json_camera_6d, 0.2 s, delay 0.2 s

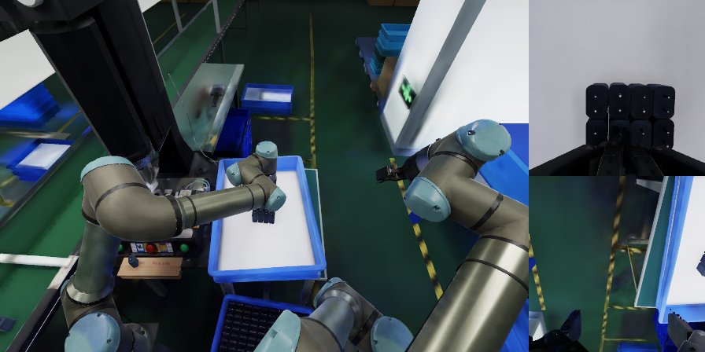R 382 12 733, -1 24 97, -100 -1 0, 88. L 11 124 1091, 1 70 71, -99 -7 8, 4. Camera 997, -1 -67 -74
{"right": {"position": [0.382, 0.012, 0.733], "rotation": [-0.010, 0.970, -0.243, -1.000, -0.012, -0.005], "gripper": 0.088}, "left": {"position": [0.011, 0.124, 1.091], "rotation": [-0.109, 0.707, -0.699, -0.994, -0.072, 0.082], "gripper": 0.004}}

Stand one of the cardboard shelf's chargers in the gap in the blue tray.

{"right": {"position": [0.382, 0.012, 0.733], "rotation": [-0.010, 0.970, -0.243, -1.000, -0.012, -0.005], "gripper": 0.088}, "left": {"position": [0.013, 0.124, 1.091], "rotation": [-0.099, 0.708, -0.699, -0.995, -0.064, 0.076], "gripper": 0.019}}
